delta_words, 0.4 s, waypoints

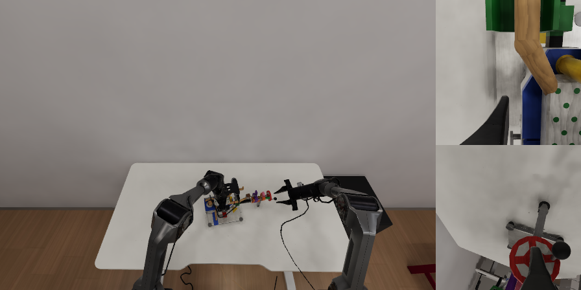R 287 905 454, -69 70 15, 15 35 -92, 37. L 14 889 427, 16 99 3, 16 0 -99, 85. Camera 1019, -1 75 67, 100 2 0

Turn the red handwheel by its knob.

R left 8 down 13 near 1 tipnear 1 close 7 L right 2 down 12 away 1 tipaway 0 close 7
